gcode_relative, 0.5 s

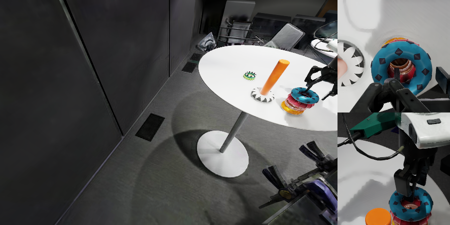R 420 -205 105, 2 -2 -100, -96 -29 -2, 57. Camera 282 521 452, 62 -29 -73, -42 -91 0

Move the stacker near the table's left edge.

G91 G1 X0.5 Y65.5 Z-3.4 A-18.1 B-5.6 C0.9 S81.8
